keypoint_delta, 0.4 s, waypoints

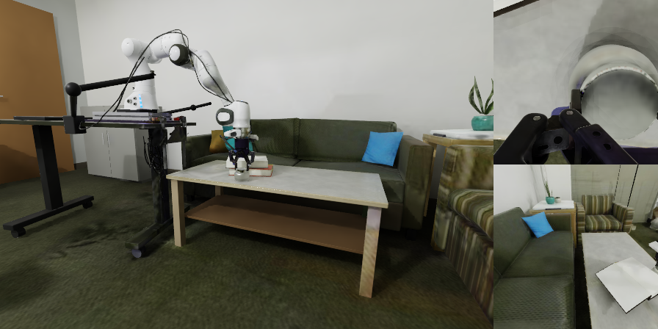R -25 270 1250, 0 100 0, 94 0 -35, 63. Camera 329, 0 19 98, 100 0 0

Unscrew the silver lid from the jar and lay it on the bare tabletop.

R498508500535500464465500536
